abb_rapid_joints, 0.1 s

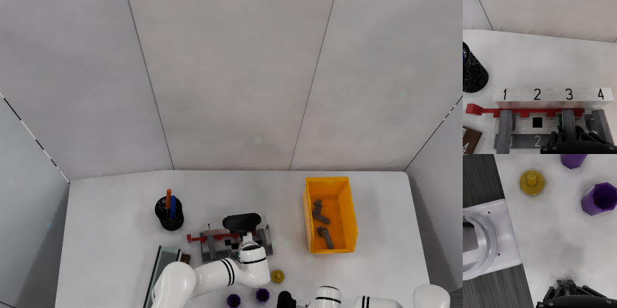R joints 42 92 -153 -98 -129 -70 180, 217 -162 16, 0 0 -100, 97 -23 0, 13. L joints -87 -113 155 50 121 59 94, 446 2 83, 42 2 -91, 8 -100 2, 18. Camera 56 58 1359, 48 -2 -88, -3 -100 0
T_ROB_R: MoveAbsJ [42.0,91.7,-153.5,-98.0,-128.9,-70.5,180.2], vmax, fine, tool0;
T_ROB_R: g_MoveTo 13.3;
T_ROB_L: MoveAbsJ [-86.6,-112.6,155.4,49.5,121.0,58.8,94.0], vmax, fine, tool0;
T_ROB_L: g_MoveTo 17.9;

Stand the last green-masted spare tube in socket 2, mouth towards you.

T_ROB_R: MoveAbsJ [41.2,92.1,-152.7,-97.7,-129.2,-71.0,179.7], vmax, fine, tool0;
T_ROB_R: g_MoveTo 0.0;
T_ROB_L: g_MoveTo 30.0;
